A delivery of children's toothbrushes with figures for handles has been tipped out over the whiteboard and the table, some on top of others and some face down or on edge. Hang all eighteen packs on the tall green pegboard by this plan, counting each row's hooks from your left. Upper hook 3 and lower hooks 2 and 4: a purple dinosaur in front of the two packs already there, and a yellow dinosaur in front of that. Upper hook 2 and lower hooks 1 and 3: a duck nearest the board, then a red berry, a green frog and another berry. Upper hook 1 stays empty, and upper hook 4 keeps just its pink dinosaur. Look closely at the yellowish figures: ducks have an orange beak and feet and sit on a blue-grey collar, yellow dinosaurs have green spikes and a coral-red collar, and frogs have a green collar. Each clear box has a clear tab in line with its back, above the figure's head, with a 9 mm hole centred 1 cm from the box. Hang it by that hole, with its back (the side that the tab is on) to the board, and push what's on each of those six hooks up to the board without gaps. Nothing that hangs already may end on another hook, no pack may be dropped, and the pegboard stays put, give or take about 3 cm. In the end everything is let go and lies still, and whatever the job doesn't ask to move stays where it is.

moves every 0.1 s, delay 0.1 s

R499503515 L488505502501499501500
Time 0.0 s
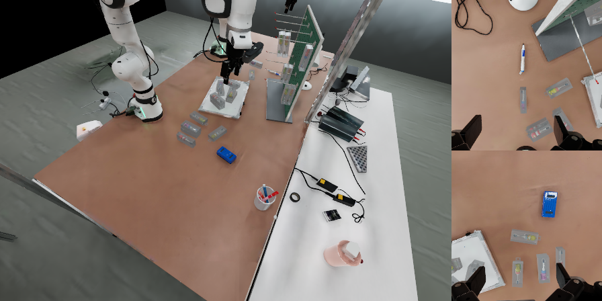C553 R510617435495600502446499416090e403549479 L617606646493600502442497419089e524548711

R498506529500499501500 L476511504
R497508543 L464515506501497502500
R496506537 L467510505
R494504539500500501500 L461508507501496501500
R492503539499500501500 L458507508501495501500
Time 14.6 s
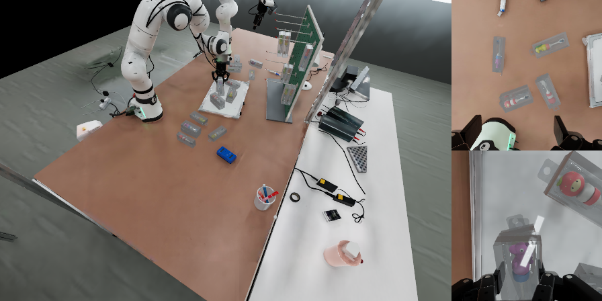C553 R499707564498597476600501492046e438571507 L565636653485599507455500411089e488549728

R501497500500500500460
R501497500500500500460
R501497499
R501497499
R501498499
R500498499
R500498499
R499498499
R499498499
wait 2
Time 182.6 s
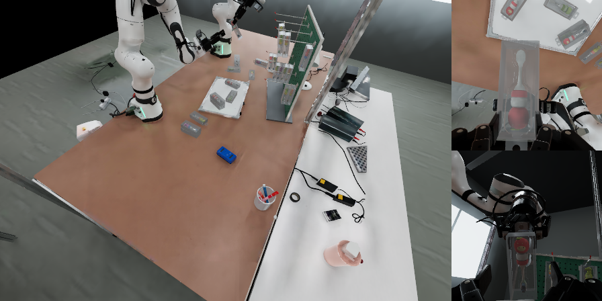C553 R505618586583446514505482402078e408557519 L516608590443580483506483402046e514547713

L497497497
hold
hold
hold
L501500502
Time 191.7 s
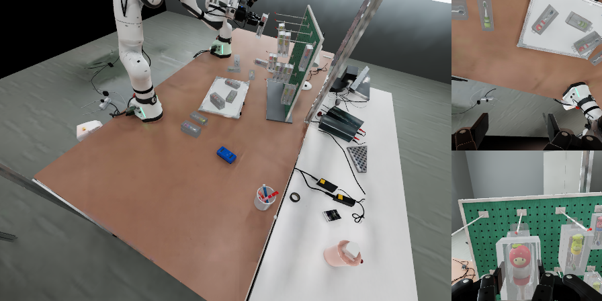C553 R563599571597521485484501401046e414555507 L541595625441579483505482402076e511547731

R523512507
R520510507
R518509508
R516508508
R515507508
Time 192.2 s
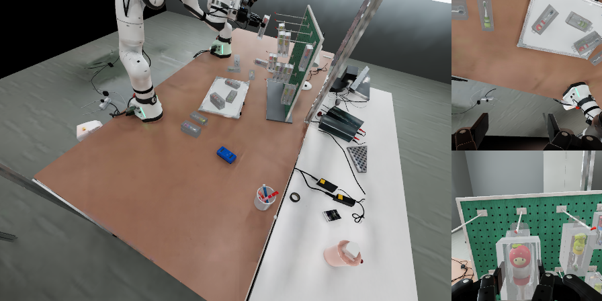C553 R566601570597521485484501401046e416556508 L541595625441579483505482402076e511547731

R515507508
R514508507
R514507507
R511504506
R506500504
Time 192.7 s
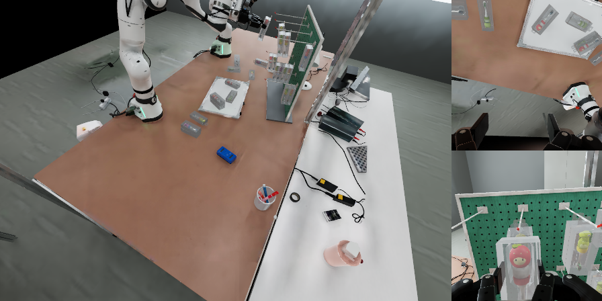C553 R568603571596523485485501401046e418558509 L541595625441579483505482402076e511547731

R502497503
R498496501
R496497499
R496498498
R496499497
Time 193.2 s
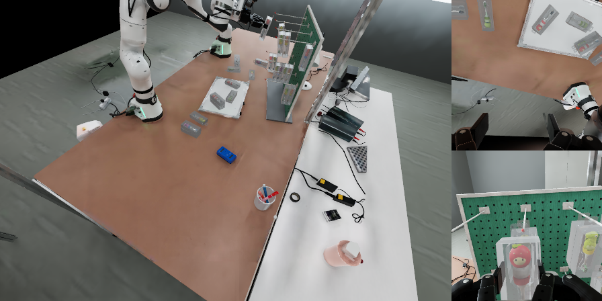C553 R570603573596523486485502401046e420559510 L541595625441579483505483402076e511547731

R496499497
R496499497
R496499497
R496499497
R496500497
R496501497
R497502498
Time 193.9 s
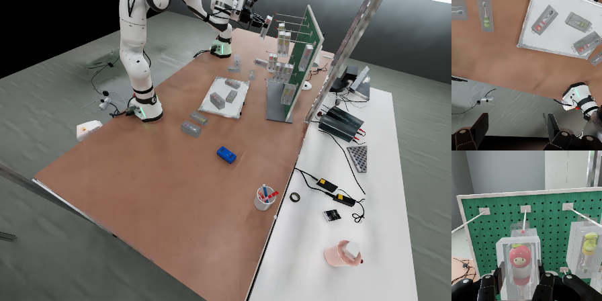C553 R570602573596523486485502401046e420559509 L541595624441579483505482402076e511547730

R498502498
R499501499
hold
hold
hold
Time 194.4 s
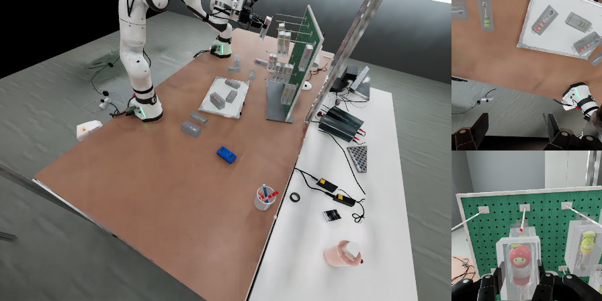C553 R569603572596523486485501401046e419558509 L541595624441579483505482402076e511547730

R502499499
R504499499
R505500499
R505501499
R505501501
R506501502
R506502502
R506502502
R506502503
R506502503
R506502504
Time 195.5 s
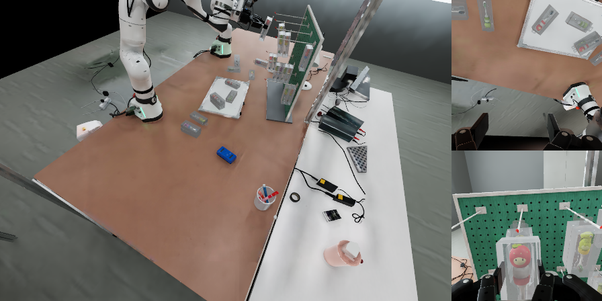C553 R570603571596523485484501401046e419558509 L541595624441579483505483402076e511547730

R507503504
R507503504
R507502504
R507501504
R507500504
R507500504
R506500503
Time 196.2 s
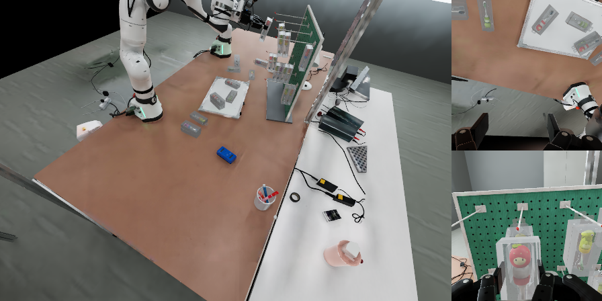C553 R571604571596523485484501401046e420559509 L541595624441579483505483402076e511547730

R505500502
R503500501
hold
hold
hold
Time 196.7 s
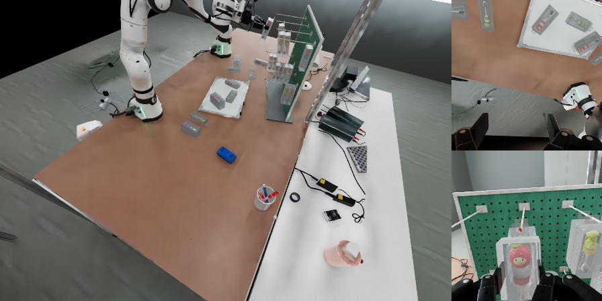C553 R572604572596523485485502401046e422560510 L541595624441579483505483402076e511547730

R500499499
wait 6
R499500500
R500501500
hold
R501501500
hold
R501502500
R502502500
R502502500
R502502500
R502502501
R502502501
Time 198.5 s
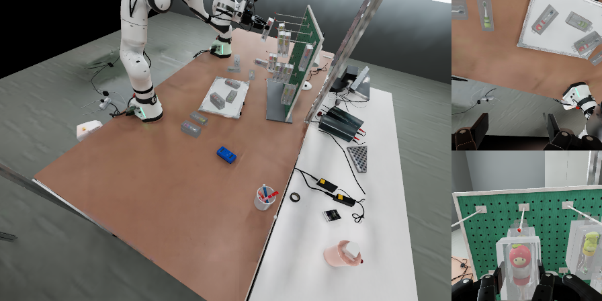C553 R573604571596523485485501401046e422560510 L541595624441579483505482402076e511547730

R502501501
R502501501
R502500500
R502500500
hold
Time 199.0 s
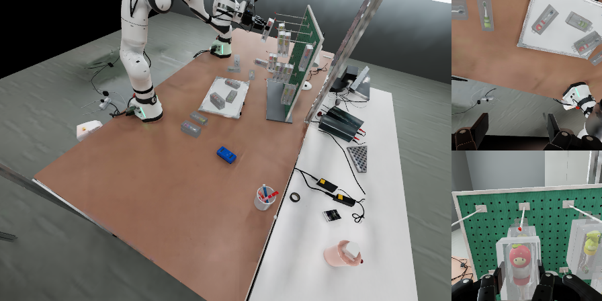C553 R573605572596523485485501401046e422560510 L541595624441579483505482402076e511547730

R501501500
hold
R501502499
R502502499
R502502499
R502502499
R503502499
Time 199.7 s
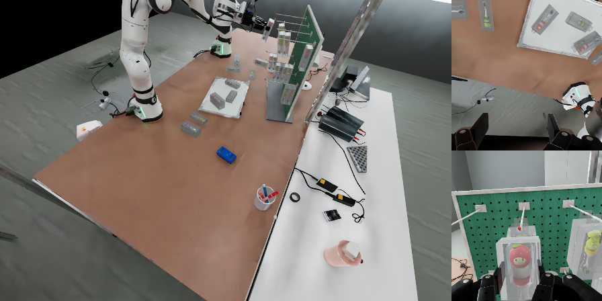C553 R574605572596523485485501401046e423561510 L541595624441579483505482402076e511547730

R503503499
R504504499
R504504499
R505505499
R506503499
